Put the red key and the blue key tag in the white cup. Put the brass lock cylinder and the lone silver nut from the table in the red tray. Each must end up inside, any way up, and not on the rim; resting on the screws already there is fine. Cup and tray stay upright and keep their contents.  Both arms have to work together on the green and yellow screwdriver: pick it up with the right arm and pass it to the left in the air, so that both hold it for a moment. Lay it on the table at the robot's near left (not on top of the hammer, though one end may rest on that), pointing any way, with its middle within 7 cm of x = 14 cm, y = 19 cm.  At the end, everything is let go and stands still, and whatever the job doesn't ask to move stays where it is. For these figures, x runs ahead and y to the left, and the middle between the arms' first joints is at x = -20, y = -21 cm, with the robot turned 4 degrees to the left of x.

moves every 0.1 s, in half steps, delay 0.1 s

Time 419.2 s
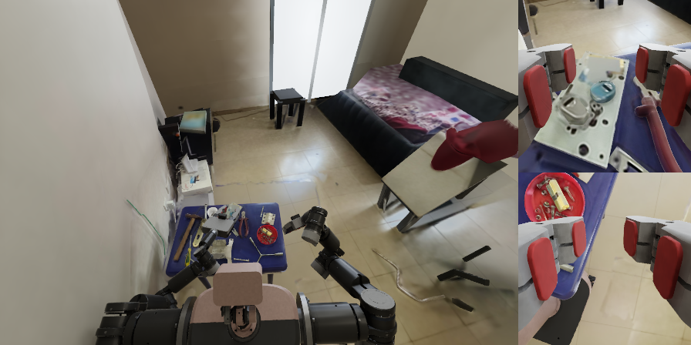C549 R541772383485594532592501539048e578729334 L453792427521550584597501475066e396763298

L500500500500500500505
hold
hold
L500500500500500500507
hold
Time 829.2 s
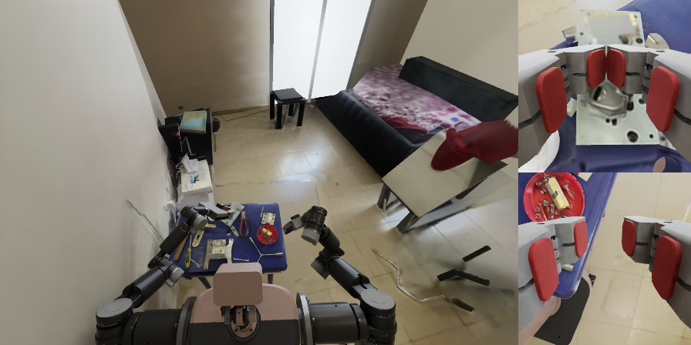C549 R541772383485594531592501539045e578729334 L450803432537579550582498443010e392735326

L500504500
hold
hold
R499500498500500500505 L500502500
L500504500
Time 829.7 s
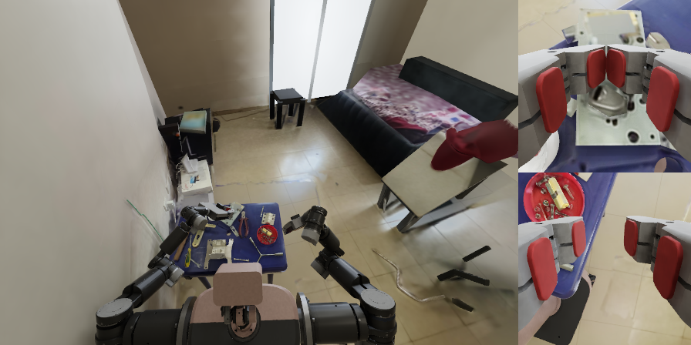C549 R541772383485594531592501539048e578729334 L450804432537579550582498443010e392735325

L500500500
hold
hold
hold
L499500498
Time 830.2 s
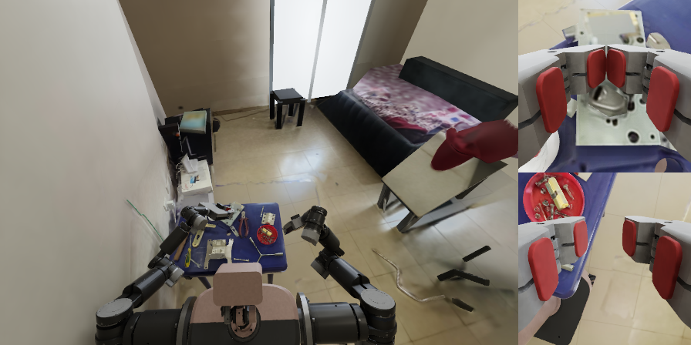C549 R541772383486594531592501539044e578729334 L450804432537579550582498443010e392735325

L497500497
hold
L497500497
R501500502500500500506 L497500497
L497500497
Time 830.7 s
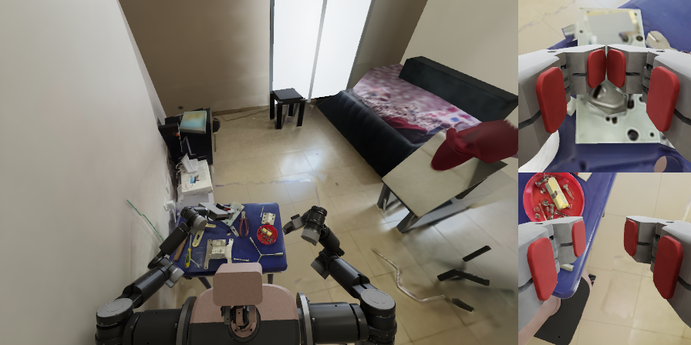C549 R541772383486594531592501539048e578729334 L450804431537579550582499442010e391736325

L497500497
L497502497
L497502497
L497500497
L496500495
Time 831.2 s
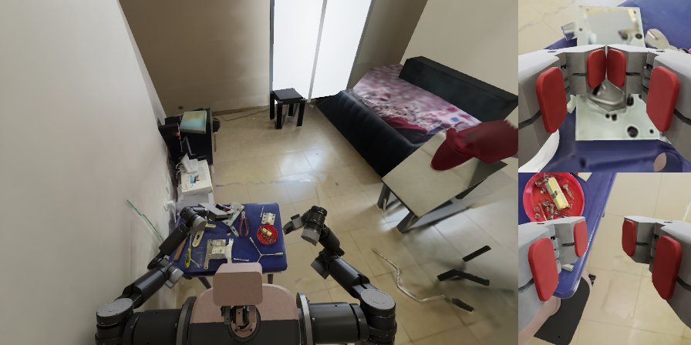C549 R541772383486594531592501539045e578729334 L450804431537579550581499442010e391737325

L496500495
hold
L498500499
R500500500500500500505 L497500497
L497500497
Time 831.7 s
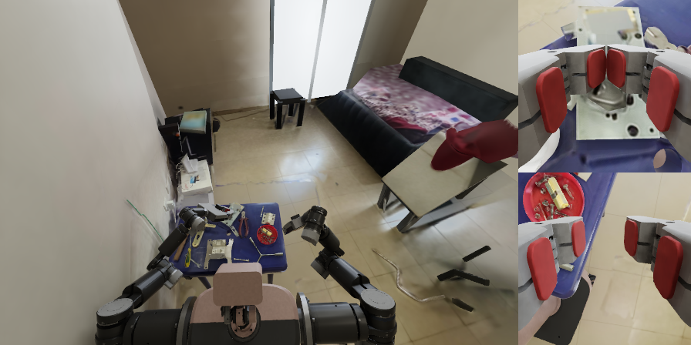C549 R541772383486594531592501539047e578729334 L449804430537578550581499442010e390738324

L496500495
L497500497
L495502497
L497500497
L497500497
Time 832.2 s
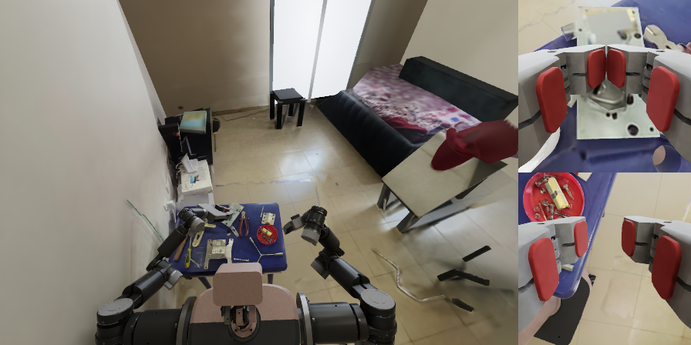C549 R541772383486594531592501539046e578729334 L449803429537578550581499442010e389739323

L497500497
hold
L497500497
R502500499500500500505 L495500497
L495502497
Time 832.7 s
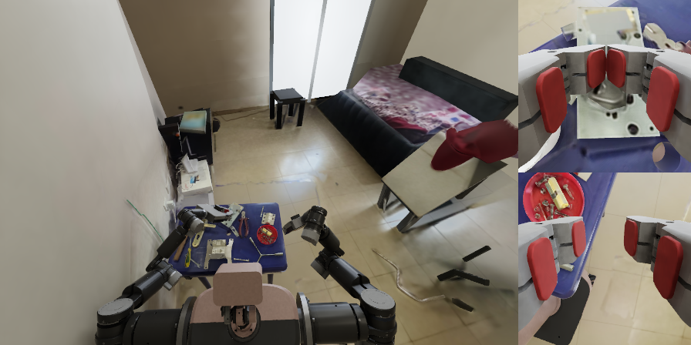C549 R541772383486594531592501539047e578729334 L448803428537578550581499442010e389739323

hold
R500500500500500500505 L497500497
L496500495
L497500497
hold
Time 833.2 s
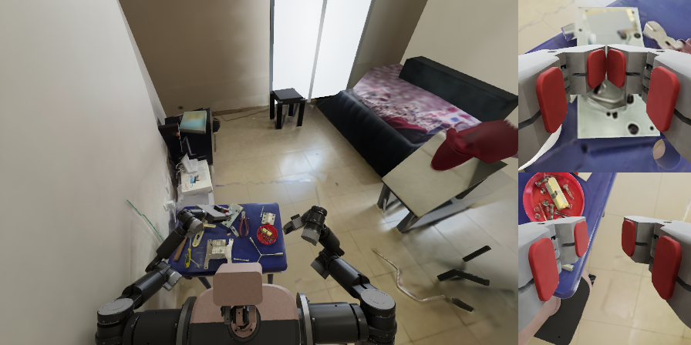C549 R541772383486594531592501539045e578729334 L448803428537578550581499442010e388740323

hold
hold
hold
R500500500500500500505
hold
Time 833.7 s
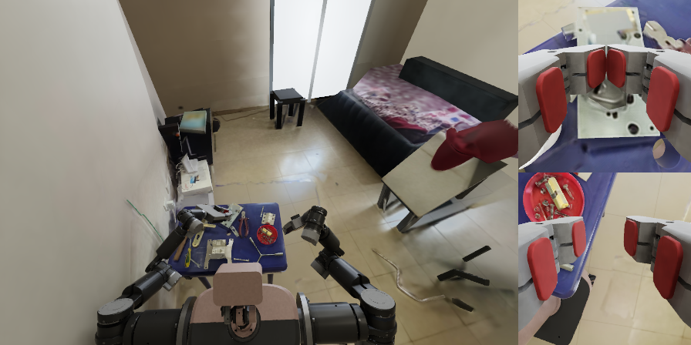C549 R541772383486594531592501539048e578729334 L448803428537578550581499442010e388740323

hold
R500500500500500500505
hold
hold
hold
